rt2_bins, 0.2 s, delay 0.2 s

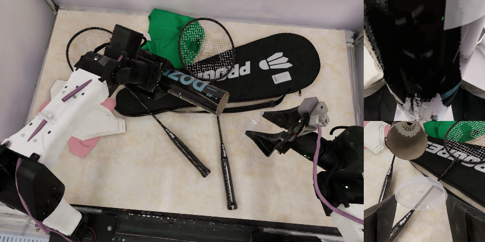R 316 -160 198, 54 82 -18, 81 -56 -17, 65. L 438 89 145, 37 -40 -83, 83 -25 50, 62. Camera 154 23 771, 25 2 -97, 10 -99 0

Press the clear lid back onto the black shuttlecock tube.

0 133 140 124 128 128 128 84 128 128 128 128 128 128 193
